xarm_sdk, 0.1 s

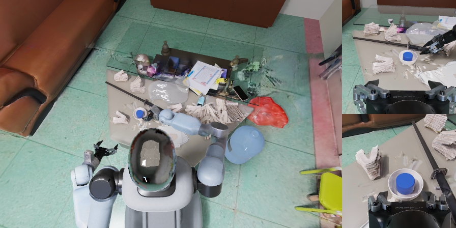R 566 136 113, 43 56 -71, 80 -61 0, 72. L 294 329 255, 78 -22 -58, -26 -97 2, 103. Camera -117 -46 1388, 48 -1 -88, -2 -100 1
right.set_servo_cartesian([566.0, 136.2, 113.4, -180.0, -45.0, 52.7])
right.set_gripper_position(596)
left.set_servo_cartesian([294.2, 329.2, 254.6, 178.0, -54.5, -13.3])
left.set_gripper_position(850)

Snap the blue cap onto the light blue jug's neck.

right.set_servo_cartesian([573.3, 143.7, 107.0, -180.5, -44.8, 54.0])
right.set_gripper_position(590)
